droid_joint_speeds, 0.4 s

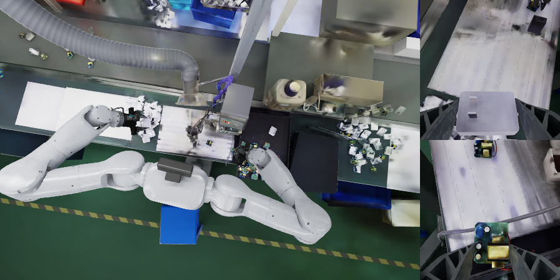R joints -68 15 23 -130 31 10 30, 191 -244 113, 9 43 -90, 98 -19 1, 29. L joints 52 34 -25 -131 -52 8 -45, 221 288 231, 19 -47 -86, -92 -39 1, 53. Camera 124 -97 1142, 10 2 -100, 23 -97 0

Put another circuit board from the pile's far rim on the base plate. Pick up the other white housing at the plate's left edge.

[-0.08, -0.96, -0.09, -0.41, -0.07, 1.48, -0.67, 0.82, -0.02, 0.02, 0.03, 0.03, -0.04, -0.05, -0.03, 0.53]
